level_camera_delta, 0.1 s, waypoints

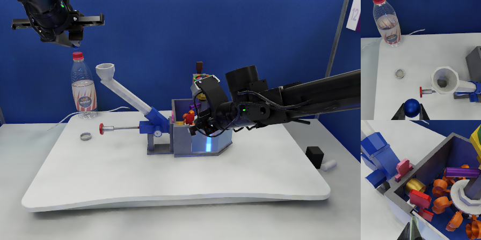R 44 344 620, -58 50 65, 75 0 66, 0. L -230 147 616, 2 68 73, 100 -3 0, 15. Camera 465, 0 48 88, 100 0 0

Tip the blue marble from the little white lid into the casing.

R500499500500500500500 L538518528499509503485
